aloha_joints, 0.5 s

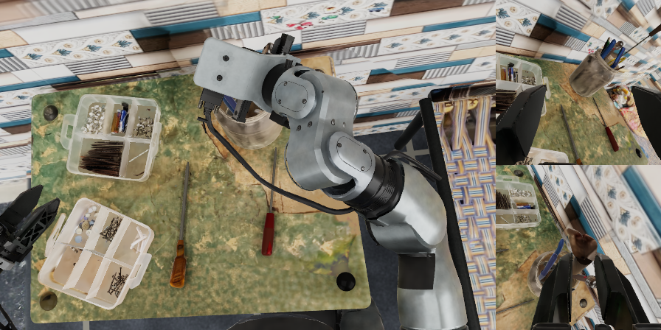R joints -112 -22 29 23 2 73 57, 403 48 340, 60 55 -58, 80 -45 40, 17. L joints -16 89 7 46 -80 42 -80, 279 347 232, 76 -63 -16, -43 -67 60, 72. Camera 148 -9 848, 24 9 -97, -7 -99 -11
[-0.279, 1.561, 0.123, 0.806, -1.396, 0.730, -1.393, 0.88, -1.960, -0.377, 0.515, 0.395, 0.036, 1.267, 1.001, 0.20]

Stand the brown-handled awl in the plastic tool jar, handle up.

[-0.279, 1.561, 0.123, 0.806, -1.396, 0.730, -1.393, 0.88, -1.892, -0.316, 0.365, 0.377, 0.039, 1.348, 0.882, 0.00]
